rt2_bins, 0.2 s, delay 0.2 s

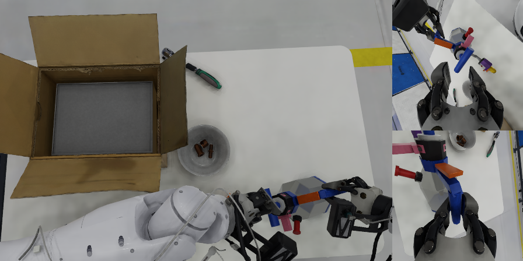R 351 -280 157, 42 62 -66, 89 -17 41, 17. L 315 -124 228, 4 -68 -73, -58 58 -57, 41. Camera 302 16 970, 24 -2 -97, -6 -100 0

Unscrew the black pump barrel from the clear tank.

0 128 128 128 128 128 128 255 128 127 125 130 100 107 157
